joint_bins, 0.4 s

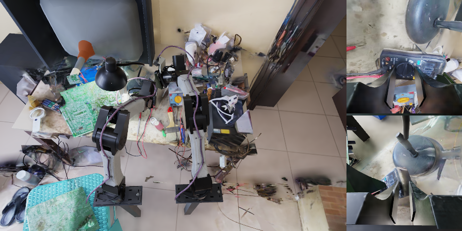R joints 8 136 116 -23 -54 -28, 554 21 113, 32 85 -41, 90 -41 -16, 18. L joints -19 112 74 -15 -24 -104, 485 56 64, 64 21 -73, 75 -2 66, 35. Camera -181 -40 948, 53 -4 -85, -4 -100 2

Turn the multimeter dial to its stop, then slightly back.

128 128 128 128 128 128 53 128 128 130 123 125 114 92
